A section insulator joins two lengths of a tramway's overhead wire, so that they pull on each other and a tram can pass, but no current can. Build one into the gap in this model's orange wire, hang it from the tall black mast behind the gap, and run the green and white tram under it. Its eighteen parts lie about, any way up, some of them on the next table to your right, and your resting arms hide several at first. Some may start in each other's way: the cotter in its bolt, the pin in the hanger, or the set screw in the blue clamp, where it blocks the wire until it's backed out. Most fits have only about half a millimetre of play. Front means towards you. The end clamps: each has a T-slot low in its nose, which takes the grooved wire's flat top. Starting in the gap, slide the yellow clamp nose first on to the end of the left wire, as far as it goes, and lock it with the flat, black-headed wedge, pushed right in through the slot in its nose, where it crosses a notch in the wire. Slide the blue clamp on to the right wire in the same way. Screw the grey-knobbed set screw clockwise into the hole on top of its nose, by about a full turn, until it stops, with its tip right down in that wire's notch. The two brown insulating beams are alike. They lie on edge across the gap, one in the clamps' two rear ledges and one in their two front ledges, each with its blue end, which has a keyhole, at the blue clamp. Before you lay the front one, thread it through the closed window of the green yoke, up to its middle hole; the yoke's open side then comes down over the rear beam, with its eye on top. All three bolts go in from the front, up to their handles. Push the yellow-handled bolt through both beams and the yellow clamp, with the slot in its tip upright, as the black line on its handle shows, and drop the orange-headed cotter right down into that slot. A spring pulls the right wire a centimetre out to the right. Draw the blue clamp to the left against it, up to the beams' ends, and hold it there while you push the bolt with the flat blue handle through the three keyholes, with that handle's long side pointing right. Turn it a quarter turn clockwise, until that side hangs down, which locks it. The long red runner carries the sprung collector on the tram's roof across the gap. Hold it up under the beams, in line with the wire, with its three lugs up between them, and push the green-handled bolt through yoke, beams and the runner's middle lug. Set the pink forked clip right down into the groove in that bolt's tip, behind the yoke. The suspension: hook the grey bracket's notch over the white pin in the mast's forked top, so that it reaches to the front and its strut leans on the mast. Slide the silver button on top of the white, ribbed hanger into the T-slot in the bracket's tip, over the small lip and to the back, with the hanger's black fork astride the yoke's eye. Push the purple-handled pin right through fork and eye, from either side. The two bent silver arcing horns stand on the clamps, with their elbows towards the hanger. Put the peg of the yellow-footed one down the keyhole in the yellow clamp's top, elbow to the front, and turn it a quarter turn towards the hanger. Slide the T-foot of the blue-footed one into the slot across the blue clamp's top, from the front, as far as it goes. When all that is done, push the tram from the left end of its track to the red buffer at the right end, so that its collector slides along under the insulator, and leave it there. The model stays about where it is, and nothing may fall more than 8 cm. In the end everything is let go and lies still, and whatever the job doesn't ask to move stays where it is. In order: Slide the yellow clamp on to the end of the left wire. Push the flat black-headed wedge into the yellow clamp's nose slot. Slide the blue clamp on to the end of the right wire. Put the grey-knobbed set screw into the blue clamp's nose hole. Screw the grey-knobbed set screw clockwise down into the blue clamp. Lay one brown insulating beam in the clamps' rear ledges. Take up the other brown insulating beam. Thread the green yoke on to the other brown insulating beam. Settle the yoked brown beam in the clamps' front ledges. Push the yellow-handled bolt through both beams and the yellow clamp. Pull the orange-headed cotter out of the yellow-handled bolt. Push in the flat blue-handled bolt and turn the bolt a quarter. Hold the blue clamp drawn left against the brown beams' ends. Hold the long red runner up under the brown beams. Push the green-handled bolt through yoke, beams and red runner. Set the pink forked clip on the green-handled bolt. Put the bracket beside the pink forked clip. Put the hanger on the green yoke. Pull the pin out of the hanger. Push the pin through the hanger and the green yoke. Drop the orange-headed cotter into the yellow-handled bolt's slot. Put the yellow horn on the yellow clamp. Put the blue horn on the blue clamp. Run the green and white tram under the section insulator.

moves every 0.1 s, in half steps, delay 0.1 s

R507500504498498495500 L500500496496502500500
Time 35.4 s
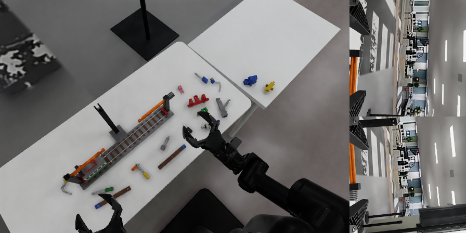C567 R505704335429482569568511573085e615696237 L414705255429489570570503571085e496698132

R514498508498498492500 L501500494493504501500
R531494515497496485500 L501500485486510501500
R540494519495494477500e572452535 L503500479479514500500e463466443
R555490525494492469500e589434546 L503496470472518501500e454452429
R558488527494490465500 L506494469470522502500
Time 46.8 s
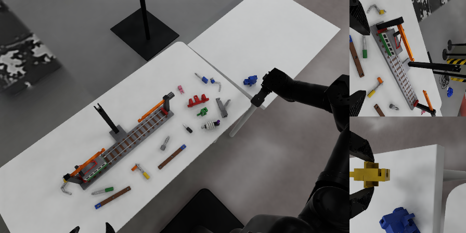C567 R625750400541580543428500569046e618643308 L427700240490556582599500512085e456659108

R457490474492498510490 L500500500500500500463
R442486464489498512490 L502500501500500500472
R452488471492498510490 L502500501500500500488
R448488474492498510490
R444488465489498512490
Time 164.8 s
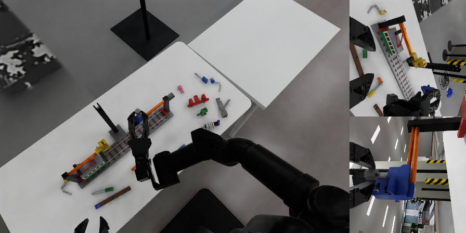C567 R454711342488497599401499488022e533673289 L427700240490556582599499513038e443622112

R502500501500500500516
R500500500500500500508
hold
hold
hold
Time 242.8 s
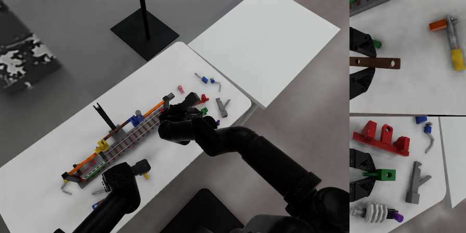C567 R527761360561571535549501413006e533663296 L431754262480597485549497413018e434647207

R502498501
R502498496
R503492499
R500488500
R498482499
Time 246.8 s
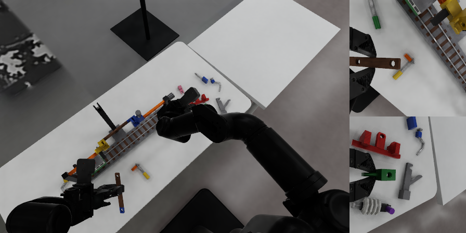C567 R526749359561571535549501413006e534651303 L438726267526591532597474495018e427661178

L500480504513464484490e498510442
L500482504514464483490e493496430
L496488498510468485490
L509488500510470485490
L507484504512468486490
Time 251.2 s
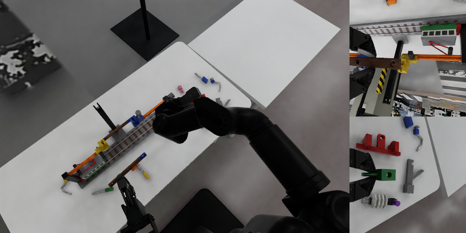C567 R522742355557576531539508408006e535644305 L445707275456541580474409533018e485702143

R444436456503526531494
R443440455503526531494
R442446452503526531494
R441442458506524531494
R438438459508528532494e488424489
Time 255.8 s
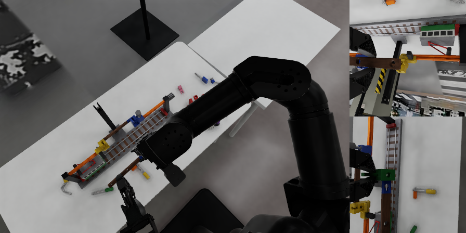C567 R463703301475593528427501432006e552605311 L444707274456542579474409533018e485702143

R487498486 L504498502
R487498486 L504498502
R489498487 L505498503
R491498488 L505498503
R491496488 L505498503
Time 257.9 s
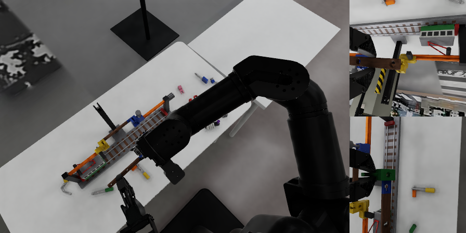C567 R463704302475594525427499431006e553606311 L445707275456542580474409533018e485702143

R500500504 L496500498
L495500497
L495498497
R500498504 L495500497
R500498504 L496500498
L496500498
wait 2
R500500500498502504494
R501500498497502505494
R501502498
R499502497
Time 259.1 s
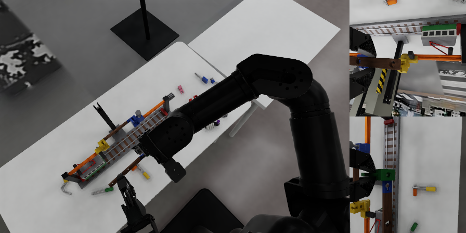C567 R463704302473593523427496432006e554607312 L445707275456541580474409533018e485702143

R498504495
R498504495
R499502493
R499500493
R499500493
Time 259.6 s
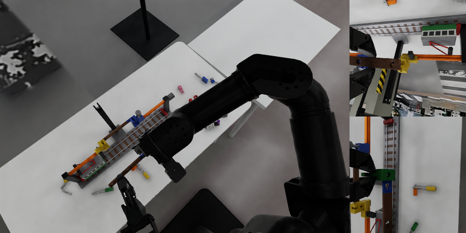C567 R462704302473593523427496432006e554607312 L445707275456541580474409533018e485702143

R497498494
R497498494
R496498495
R495502497
R495502497
R497502496
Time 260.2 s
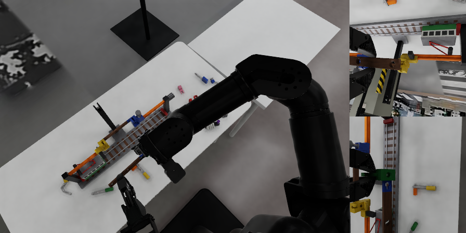C567 R462704302473593523427496432006e554607312 L445707275456541580474409533018e485702143

R498500495
R498500495
R498498495
R497498496
R499500497
hold
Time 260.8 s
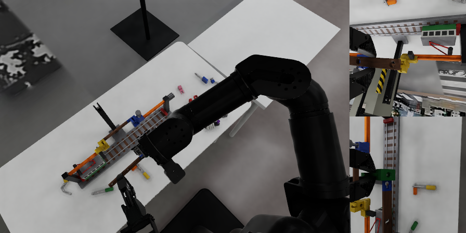C567 R462704302473593523427496432006e554607312 L445707275456542580474409533018e485702143

hold
R499500497500496500494
R497502496499494502494
R497502496
hold
R500502500
R501504498
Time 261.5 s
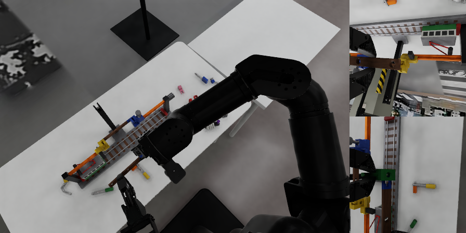C567 R461704301471593522429495430006e554607312 L445707275456542580474409533018e485702143

R501502498
R502500496
R500498496
R499496497
R496498498
R496498500
R496500498
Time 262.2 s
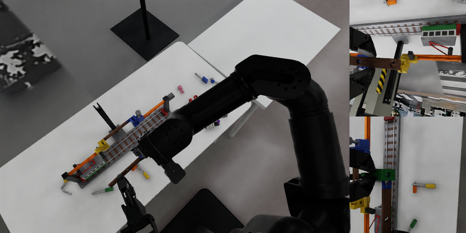C567 R461704301472593522428495430006e554607312 L445707275456542580474409533018e485702143

R496502498
hold
R499502497
R501500498
hold
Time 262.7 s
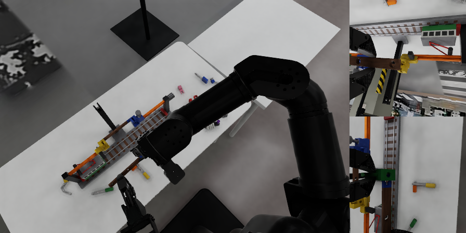C567 R461704300471593522429495430006e553607312 L445707275456542580474409533018e485702143

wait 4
R496500495
R493500492499500497494
R484498484
R478498479
R476498478
R476498478
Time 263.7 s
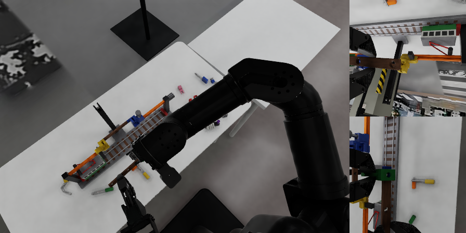C567 R458704297472594522429495430006e549607310 L445707275456542580474409533018e485702143

R476500478
R475500479
R475500479
R477498480
R484498487
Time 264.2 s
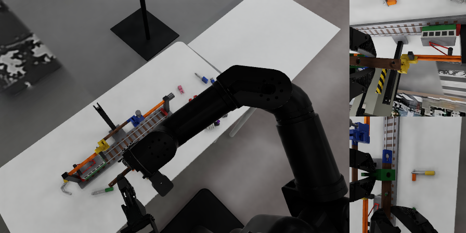C567 R452704292472594522429495430006e543607308 L445707275456542580474409533018e485702143

R489500492
R489500492
R488500489
R488500489e488518500
R487500491e490522501
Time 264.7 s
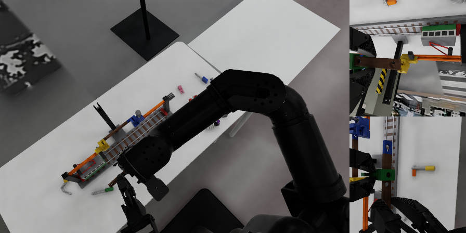C567 R449704288472594522429496430006e540608306 L445707275456542580474409533018e485702143

R488500489
R492500493
R495500497
hold
hold
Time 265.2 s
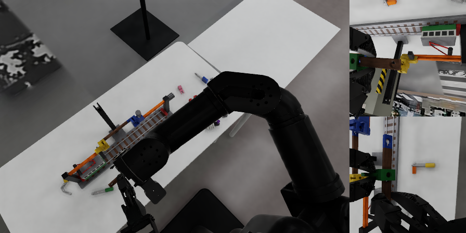C567 R447703287472594522429495430006e538610306 L445707275456542580474409533018e485702143

hold
R498500499501504498494
R496500498501506498494
R494500494
R492500493
R494500494e495518502
R495500497e497520505
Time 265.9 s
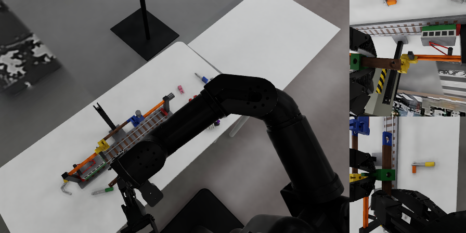C567 R446703286474594523427496432006e537611305 L445707275456542580474409533018e485702143

hold
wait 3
R500500500
R499502497
R499502497502500501514
R498500499502500501511
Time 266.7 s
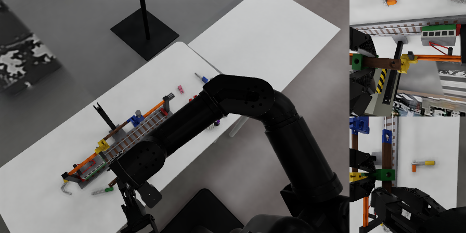C567 R445703285474594523427496432007e536613305 L445707275456542580474409533018e485702143

R500500500500498500509
hold
hold
hold
hold
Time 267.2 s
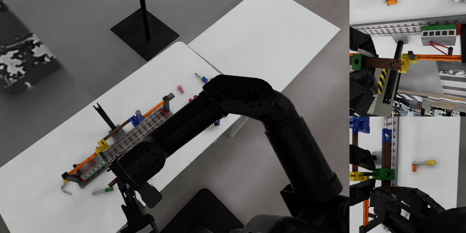C567 R445703285473594523427496431016e536613305 L445707275456542580474409533018e485702143

R502492496
R505484496
R508470493
R509458491e514496508
R507462492e511500508
R503472490
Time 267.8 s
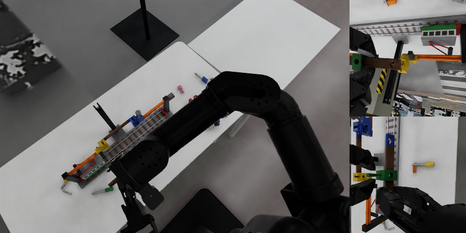C567 R447698284474594523427497432016e538611306 L445707275456542580474409533018e485702143

R504488493
R501494498
hold
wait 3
R504498502497504501500 L496502511504500502490
R507498504496508503500 L495504522507500504490
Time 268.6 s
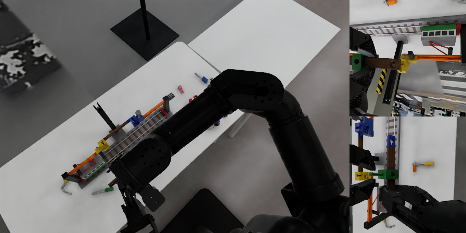C567 R448696283473594523427496432016e540611307 L445707275456541580474409532018e485702143

R516500509490514506500 L491510545513502509490
R524504511485518506500 L489514562519502515490
R526506514483522506500 L485520569521502516490
R526504512484522507500 L486522572519504515490
R524504511484518507500 L486520563517502514490
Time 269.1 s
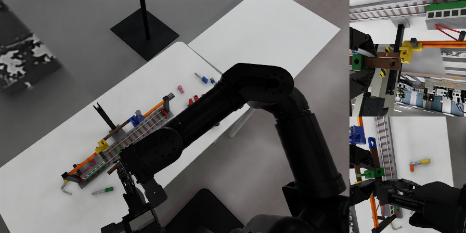C567 R452696286472594518418486444016e547613311 L442709288454523586485403518018e485704149

R525504509484518507500 L484518562517502514490
R529504514482522508500 L481520567517502514490e471502557
R525504509485518506500 L481516556512502511490e466500550
R526504512484522507500 L477514554509502509490
R529504514481526510500 L474514559510502508490
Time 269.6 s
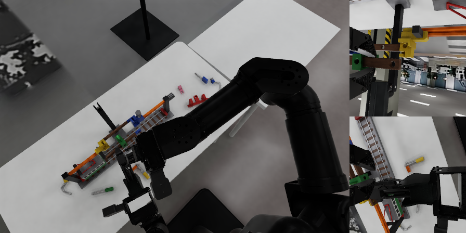C567 R458696290468594510411474463016e558617316 L437713303453505588496400504018e481705161

R537504520478528511500 L472514551506500506490
R536504518478528511500 L473512537
R536504518478530511500 L479508522e466490525
R536504518478530511500 L486504513e465490515
R535504519478528511500 L496500507
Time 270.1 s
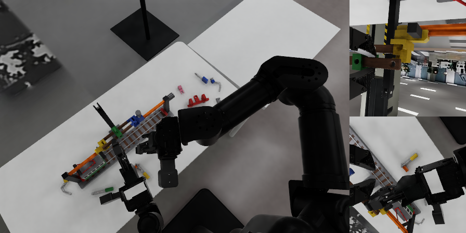C567 R467697295460592502408461492016e573623320 L431716312453501588498400500018e477704171

R535504519478528511500 L502500505
R535504519478530511500
R535504519478530511500
R535504519478528511500 Le478494499
R535504519478528511500 Le475492500
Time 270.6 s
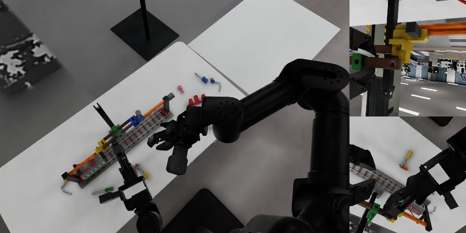C567 R476698300451587496415453524016e590629319 L431717312453501588498400500018e474703172

R534504521478530511500 L504494502
R534502521478530511500 L504496502
R536502522478530511500
R536502522478528511500
R535504524479528509500 Le479492500
